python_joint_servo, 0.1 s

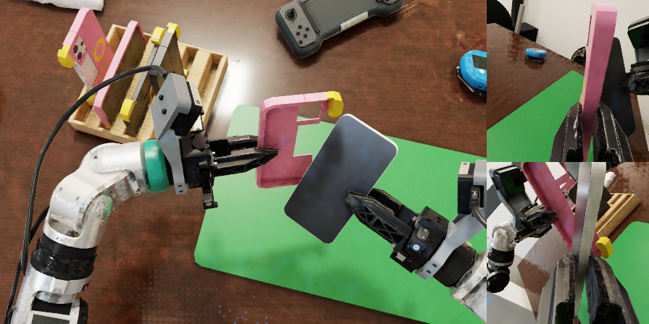R joints -20 -35 -4 -10 71 51 37, 282 -74 173, 43 90 -4, 61 -32 -72, 7. L joints -30 33 3 -10 -43 44 -50, 309 42 186, 37 -93 -4, -88 -37 29, 10. Camera 120 25 705, 31 7 -95, 22 -98 0
right.servo_j([-0.342, -0.616, -0.072, -0.172, 1.240, 0.887, 0.654])
right.gripper.move(0.007)
left.servo_j([-0.523, 0.581, 0.050, -0.167, -0.757, 0.764, -0.871])
left.gripper.move(0.010)

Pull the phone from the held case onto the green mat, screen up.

right.servo_j([-0.364, -0.385, -0.092, -0.153, 1.416, 0.945, 0.176])
right.gripper.move(0.000)
left.servo_j([-0.481, 0.487, 0.077, -0.202, -0.630, 0.690, -0.596])
left.gripper.move(0.000)
